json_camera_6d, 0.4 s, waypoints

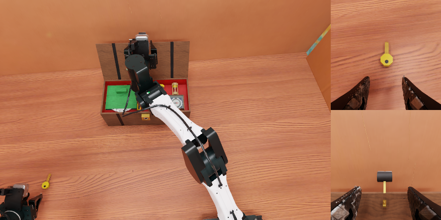R -84 -237 793, -2 -87 49, 100 -2 0, 59. L -475 313 791, 6 -26 96, 100 7 -5, 48. Camera 909, -1 -43 -90
{"right": {"position": [-0.084, -0.237, 0.793], "rotation": [-0.008, -0.491, -0.871, 1.000, -0.025, 0.005], "gripper": 0.059}, "left": {"position": [-0.475, 0.313, 0.791], "rotation": [0.054, -0.964, -0.260, 0.997, 0.069, -0.047], "gripper": 0.048}}

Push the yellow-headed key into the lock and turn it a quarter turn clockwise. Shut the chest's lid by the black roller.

{"right": {"position": [-0.086, -0.270, 0.810], "rotation": [-0.007, -0.491, -0.871, 1.000, -0.024, 0.006], "gripper": 0.058}, "left": {"position": [-0.471, 0.299, 0.844], "rotation": [0.058, -0.965, -0.256, 0.996, 0.074, -0.052], "gripper": 0.048}}
